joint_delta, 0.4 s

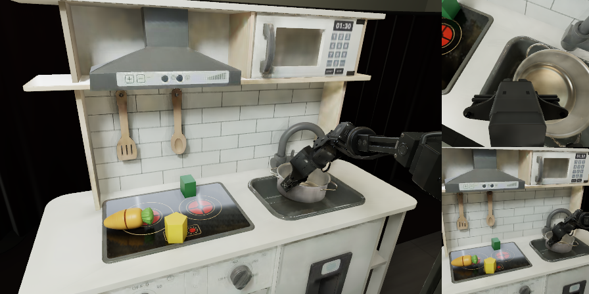R joints -23 -3 22 31 49 -62, 333 -73 43, 54 21 -82, 38 -93 1, 9. Camera -107 292 351, 85 -38 -38, -40 -92 3

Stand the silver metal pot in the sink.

R493538541545446443491
